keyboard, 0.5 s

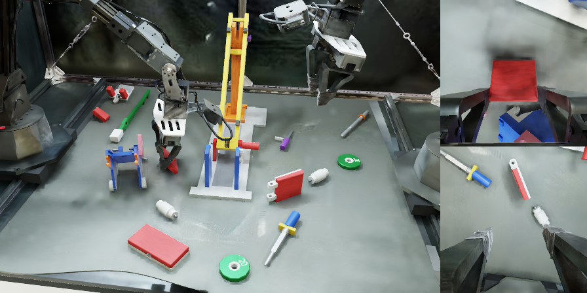R 170 337 663, -26 97 -1, -9 -1 100, 42. L -129 553 774, -13 99 -2, 21 1 -98, 52. Camera 587, 0 56 83, 100 0 0

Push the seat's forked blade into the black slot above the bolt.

L> x41
